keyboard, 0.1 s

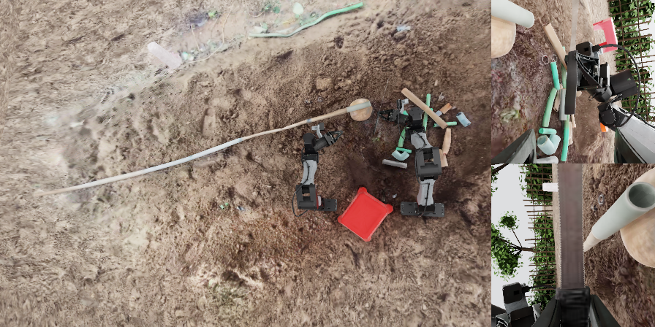R 86 1766 490, -90 15 42, 15 99 -3, 20. L -127 1701 386, 83 26 49, 34 -94 -6, 53. Camera 1916, -36 92 14, 93 36 0

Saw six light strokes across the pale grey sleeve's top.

R> a13 r3 s1 q1 j2 x20 L> d9 f6 w1 k1 e2 l3 x1
